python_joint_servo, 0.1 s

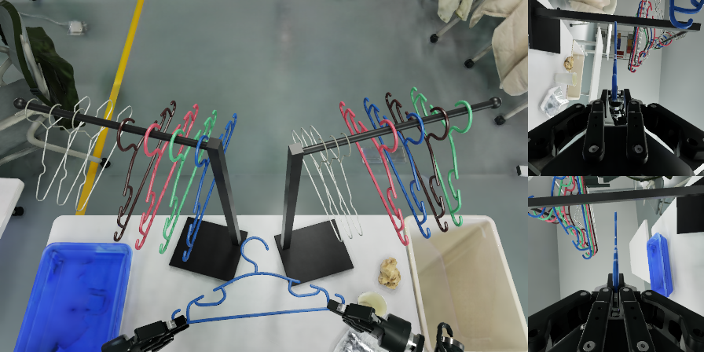R joints 5 -50 53 89 127 -42 -34, 314 -166 330, 41 91 -5, -9 -2 -100, 6. L joints 9 49 -60 -99 -126 39 35, 273 172 329, 48 -88 -3, 9 2 100, 24. Camera 159 -25 1223, 48 2 -88, 2 -100 -1
right.servo_j([0.095, -0.872, 0.925, 1.555, 2.224, -0.739, -0.588])
right.gripper.move(0.006)
left.servo_j([0.162, 0.850, -1.049, -1.730, -2.194, 0.676, 0.605])
left.gripper.move(0.024)

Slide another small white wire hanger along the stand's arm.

right.gripper.move(0.000)
left.servo_j([0.122, 0.835, -1.036, -1.706, -2.197, 0.700, 0.590])
